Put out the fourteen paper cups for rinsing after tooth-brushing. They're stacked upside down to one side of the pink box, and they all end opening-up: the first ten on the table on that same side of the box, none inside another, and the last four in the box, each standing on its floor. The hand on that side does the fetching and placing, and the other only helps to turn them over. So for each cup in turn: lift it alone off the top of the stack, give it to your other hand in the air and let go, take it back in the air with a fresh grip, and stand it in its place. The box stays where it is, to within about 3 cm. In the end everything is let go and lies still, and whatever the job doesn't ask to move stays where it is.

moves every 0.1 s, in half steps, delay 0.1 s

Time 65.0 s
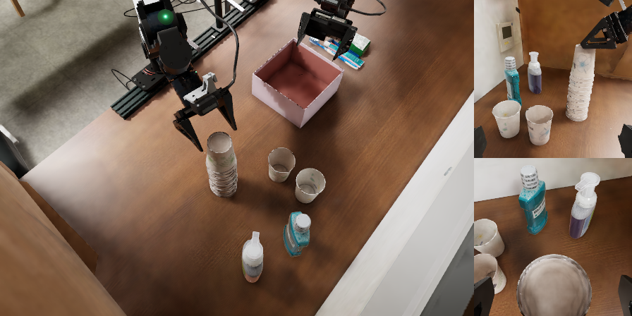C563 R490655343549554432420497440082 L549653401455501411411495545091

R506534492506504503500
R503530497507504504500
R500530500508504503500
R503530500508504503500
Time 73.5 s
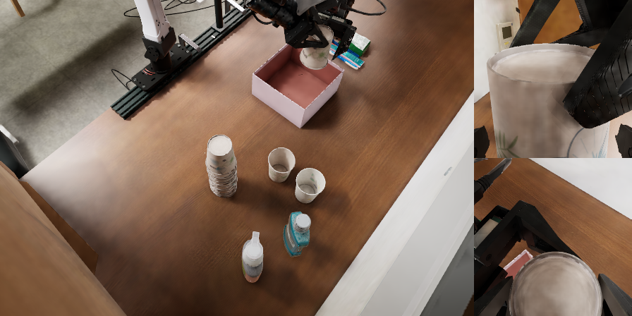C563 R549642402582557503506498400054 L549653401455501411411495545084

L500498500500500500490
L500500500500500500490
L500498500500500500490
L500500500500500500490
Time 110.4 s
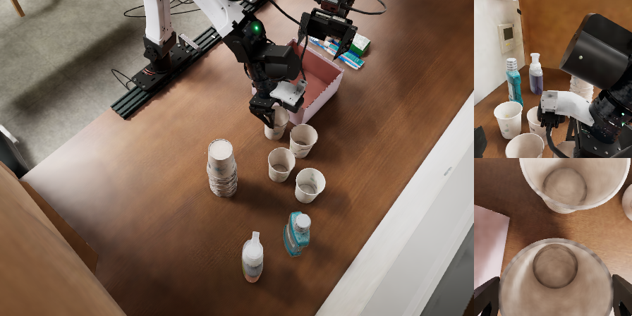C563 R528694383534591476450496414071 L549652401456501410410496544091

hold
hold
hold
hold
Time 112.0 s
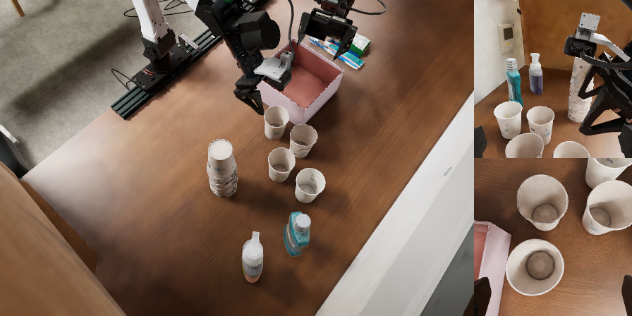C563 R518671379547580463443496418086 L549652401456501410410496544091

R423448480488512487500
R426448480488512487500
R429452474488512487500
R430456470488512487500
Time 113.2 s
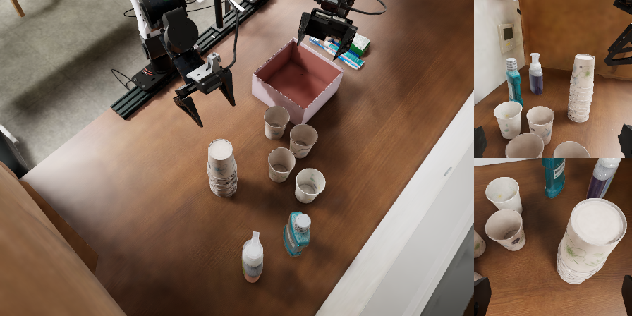C563 R488658359547563438423496437086 L549652401456501410410496544091

R483482483493502493500
R488484484494502494500
R490488487496502496500
R493492490496502496500
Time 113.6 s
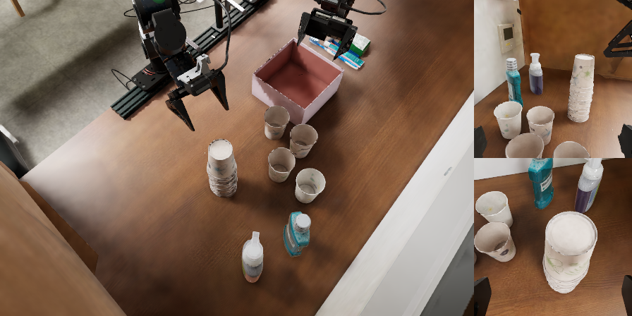C563 R485656356547560435421497439086 L549652401456501410410496544091

R492490488496502496500
R490490490
R492492491497502497500
R497490494
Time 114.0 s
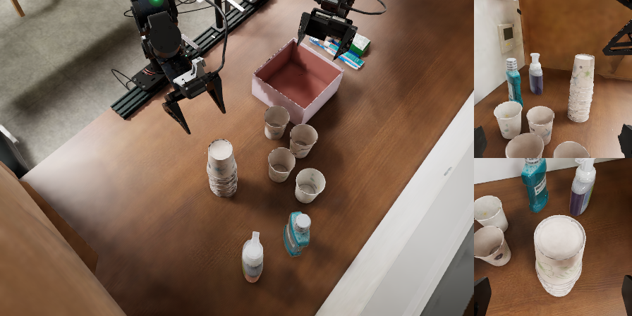C563 R483656354547558434420497441086 L549652401456501410410496544091

R500488497
R500492500
R500492500
R501492501
R501492501
R501492501
R501492501
R501492501
R500492500
R500492500
R500492500
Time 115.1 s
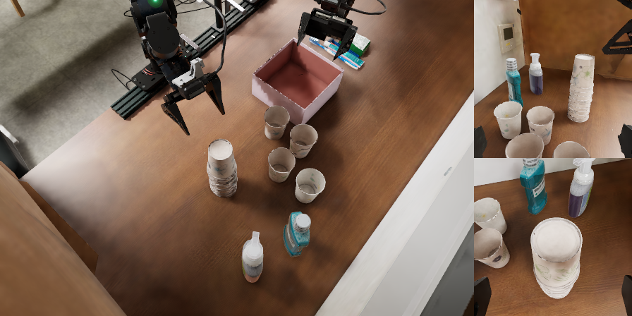C563 R483656353547558433420497441086 L549652401456501410410496544091

R500492500
R512508483499500499495
R524524467499500499495
R529544458
R526556464508500503500
R525548474508502503500
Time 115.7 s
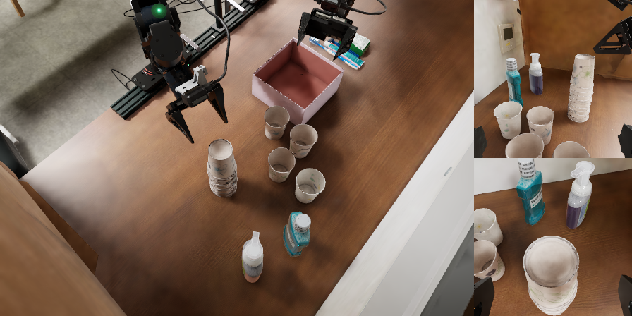C563 R486658347548555432420496440081 L549652401456501410410496544091

R516532485507502502500
R513526485
R513522482
R515524481
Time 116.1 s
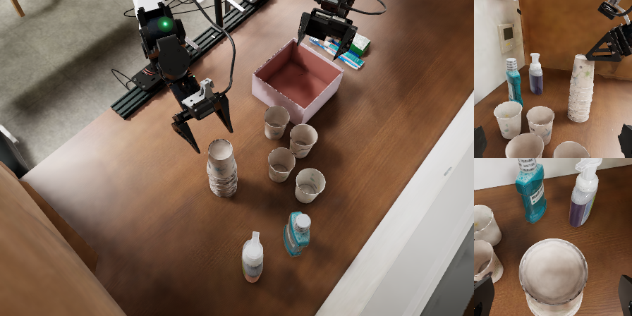C563 R488662344549556433420497440081 L549652401456501410410496544091

R513522482
R512518483
R512514483
R513514482
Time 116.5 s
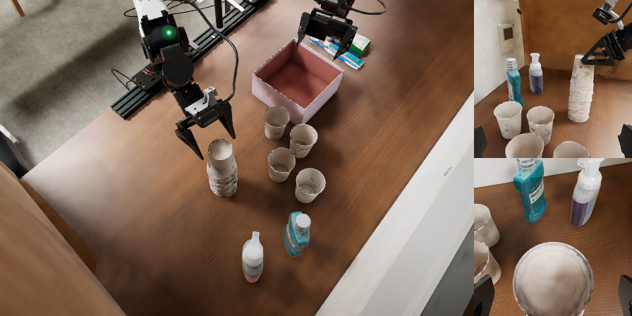C563 R489665343549556433420497439081 L549652401456501410410496544091

R512510483
R509506486
R506498489
R507496490
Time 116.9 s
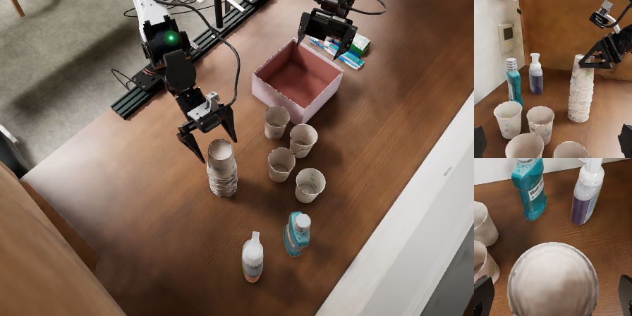C563 R490667342549557434420498439081 L549652401456501410410496544091

R507496490
R507496490
R504498490
R502500493
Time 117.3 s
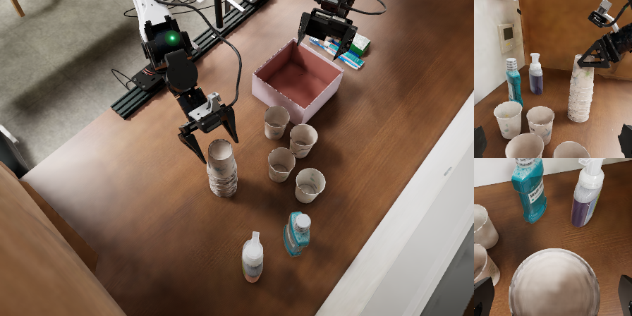C563 R491666341548557433420498440081 L549652401456501410410496544091

hold
hold
hold
hold
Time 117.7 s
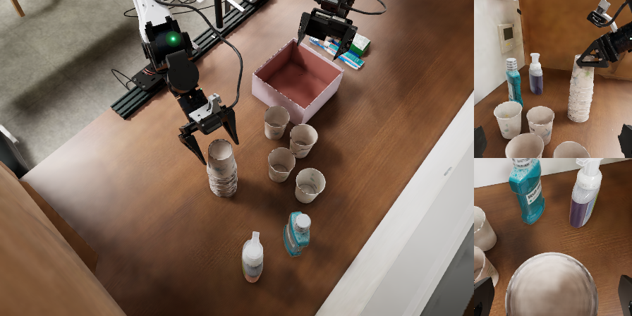C563 R491666341548557433419498441081 L549652401456501410410496544091

R501500501500500500495
R501500501500500500495
R500500500500500500490
R499500501500500500490
R499500501500500500490
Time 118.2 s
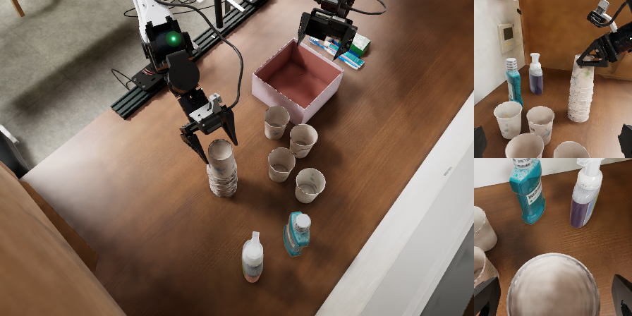C563 R491666341548557433419498441068 L549652401456501410410496544091

R499500501500500500490
R499500501500500500490
R500500500500500500490
R500500500500500500490
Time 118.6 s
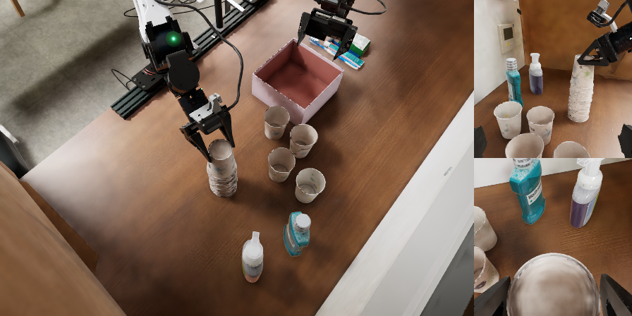C563 R491666341548557433419498441056 L549652401456501410410496544091

R500500500500500500490
R500500500500500500495
R500500500500500500495
R500490497497500500495
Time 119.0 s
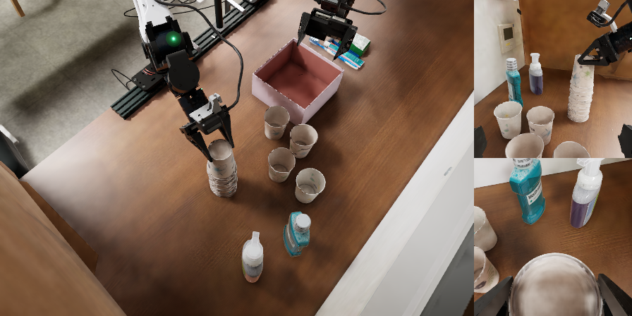C563 R491666341548557433419498441054 L549652401456501410410496544091

R503478494494500497505
R504458493
R506440492
R503420494
R503410497
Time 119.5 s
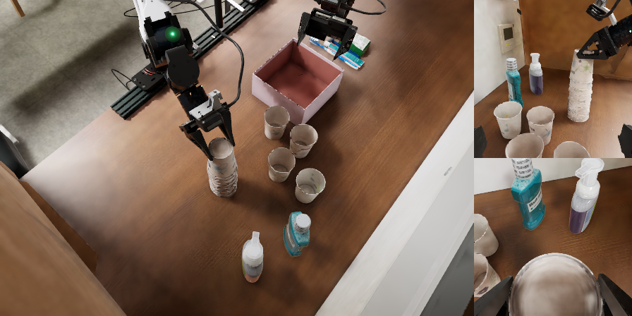C563 R492660339548557433419498441054 L549652401456501410410496544091

R501398499
R501390501494500497500
R505390511496498498500
R511392523497496500500
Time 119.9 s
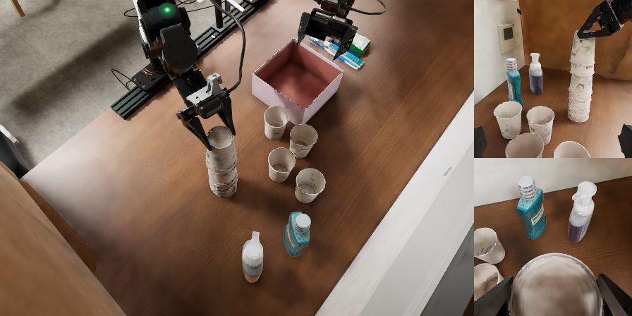C563 R492645339548558434420498441054 L549652401456501410410496544091

R531426542497482500500
R548458554496468498500
R541486549497470500500
R548492556497464500500
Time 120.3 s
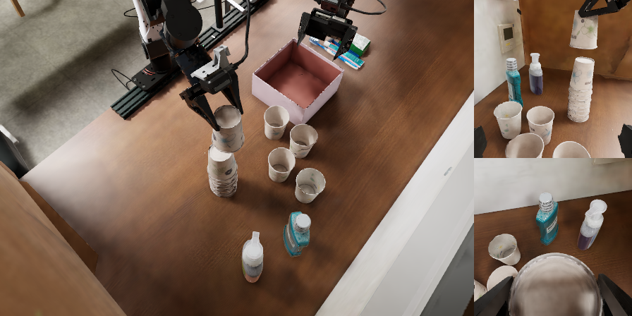C563 R497637343552558437424498435054 L549652401456501410410496544091

R555494567497460500500
R555498569499460499500
R556502574499458499500
R557510578500458500500
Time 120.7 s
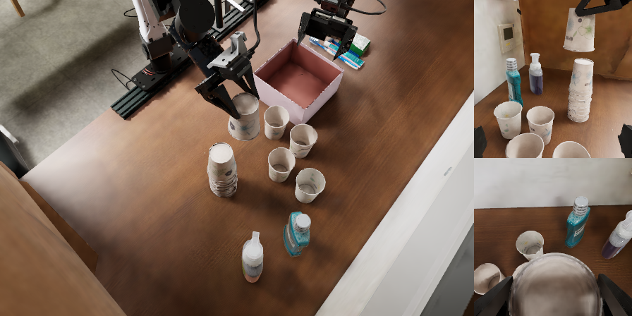C563 R505636350563556446436498423054 L549652401456501410410496544091

R552516575501460501500
R553518576501458501500
R555520578503458503500
R550522573503460503500
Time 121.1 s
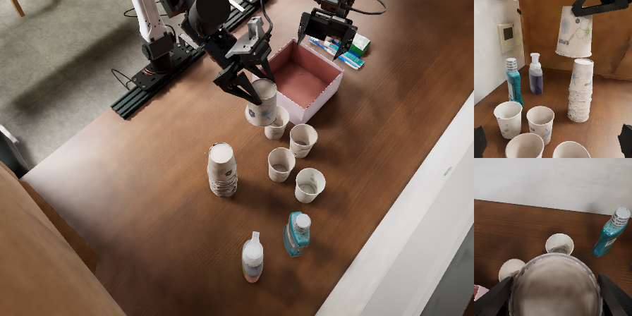C563 R516636360573555460454497411054 L549652401456501410410496544091

R552524575503458503500
R555526575503456503500
R552528569504460504500
R555530569504458504500
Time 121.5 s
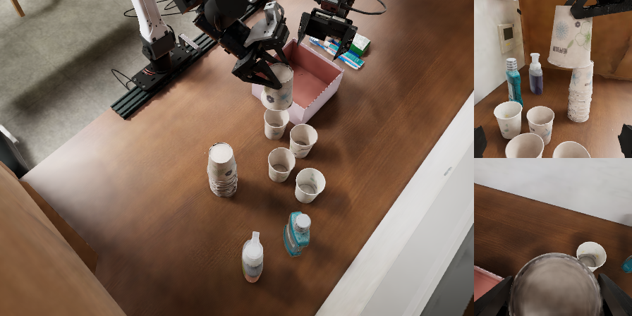C563 R525637370579556475472497404054 L549652401456501410410496544091

R558524569503458503500
R555516567503460500500
R553508568501460499500
R553504574501460499500
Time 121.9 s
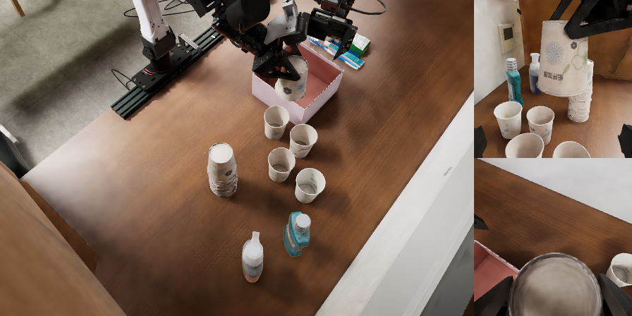C563 R533640378581557489488498401054 L549652401456501410410496544091

R548502568501462499500
R543504569501474499500
R538502566500484500500
R534502565500492500500
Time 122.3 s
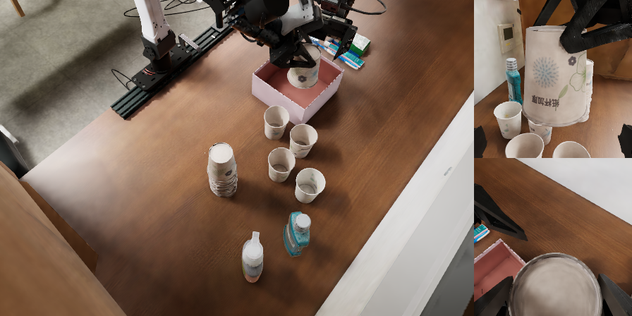C563 R541641388582557502504498400054 L549652401456501410410496544091

R517506539
R509508527
R505510526
R508510531
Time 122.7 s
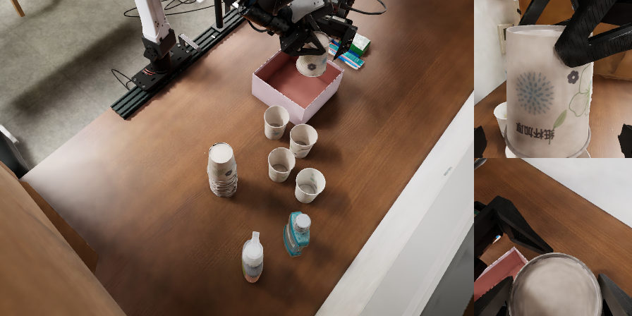C563 R546640395583556504507497400054 L549652401456501410410496544091

R505512528
R501514524
R498514521
R497514523
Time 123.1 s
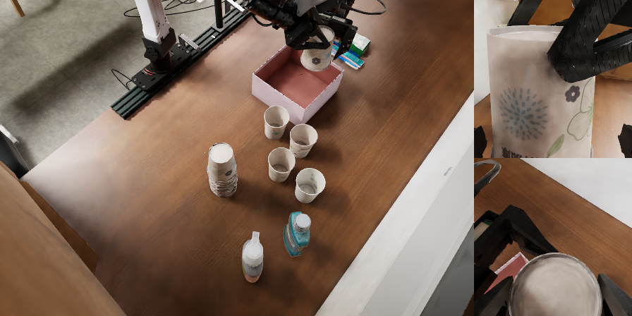C563 R549640399583556504506497400054 L549652401456501410410496544091

R497512520
R497512520
R494512514
R491512511
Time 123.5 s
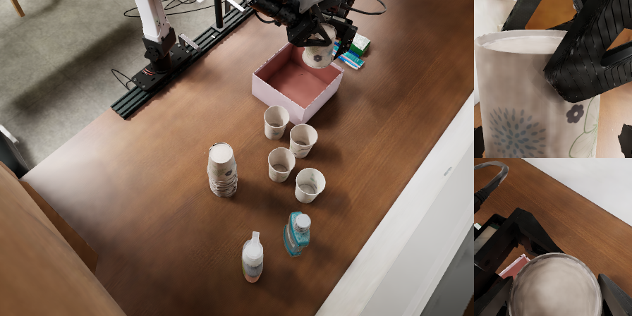C563 R550640401583556503506497400054 L549652401456501410410496544091

R488512508
R488512508
R490510510
R493504507
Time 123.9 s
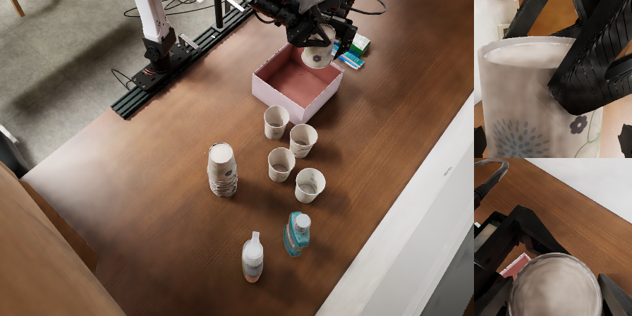C563 R550641402582557503506498400054 L549652401456501410410496544091

R494500506
R494500503
hold
hold
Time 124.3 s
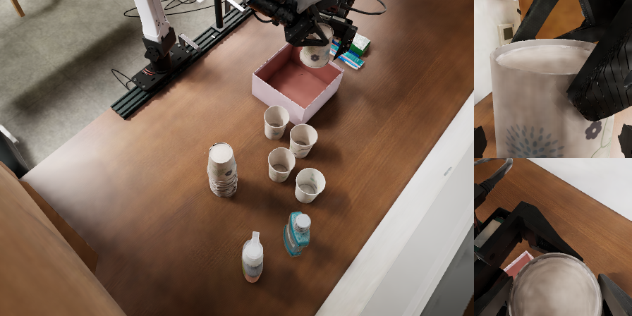C563 R549641403582557503506498400054 L549652401456501410410496544091

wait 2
L500498500500500500495
L500498500500500500495
L500498500500500500490
L500498500500500500490
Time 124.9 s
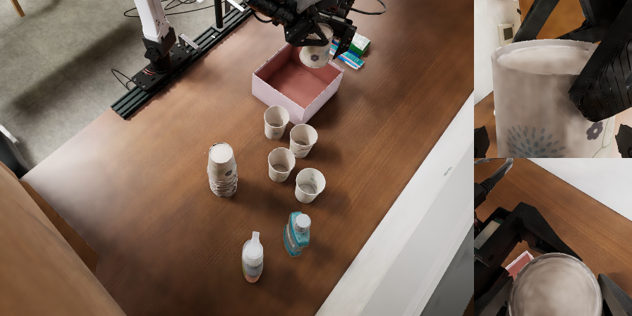C563 R549641403582557503506498400054 L549652401456501410410496544084

L500498500500500500490
L500498500500500500490
L500498500500500500490
L500498500500500500490
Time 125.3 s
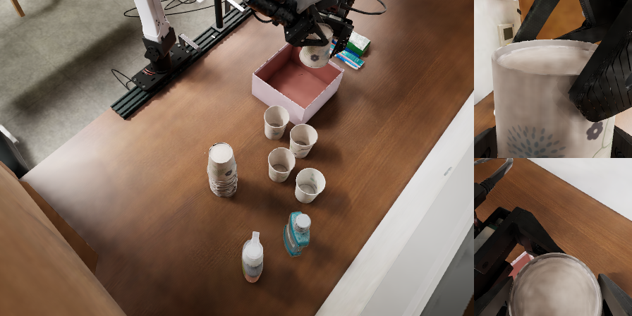C563 R549641403582557503506498400054 L549652401455501411411496545070

L500498500500500500490
L501498499500500500490
L501498499500500500495
R501500501500498500539 L501498499500500500495
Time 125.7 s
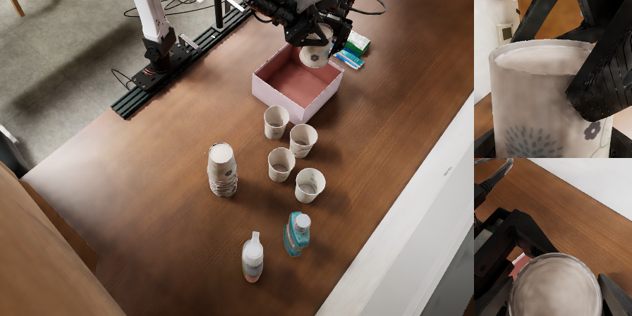C563 R549641403582557503506498400054 L549652401455501411411496545066

R500500500500498500539 L501498499500500500495
R477482499500498500521 L501498499500500500505
R453466497
R446448496
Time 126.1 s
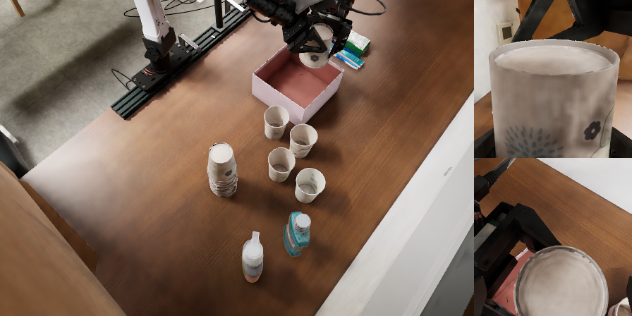C563 R547642403580559505506500400092 L549653401455501411411495545066

R446444496493506484500
R449456502492510477500
R460488507491520473500 L500496500520500539500
R472514505495530472500 L500496500542500582500
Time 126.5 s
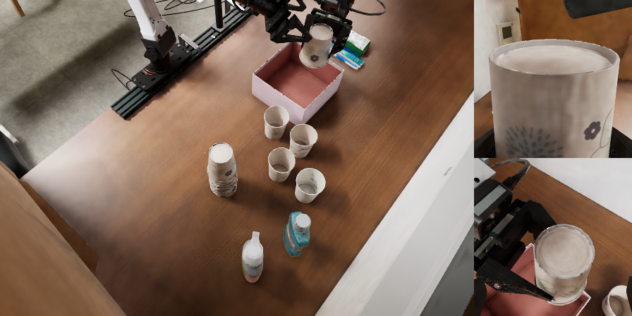C563 R537634404586551501503495400092 L549653401455501411411493545066

R482538504499538473500 L500494500558500616500
R483548505502542473500 L500494500566498633500
R483548500502546473500 L500494500570498640500
R482546495501548472500 L500494500571498645500
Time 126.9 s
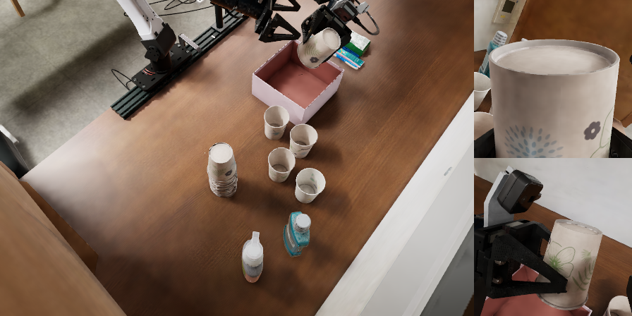C563 R534639409594530485487491401092 L550654401455502411433432532066

R482544490501552472500 L500494500573500646500
R481546488501552472500 L500494500574500648500
R496542473502548476500 L501494501574500648500
R511540462502544482500 L503494500574498648500
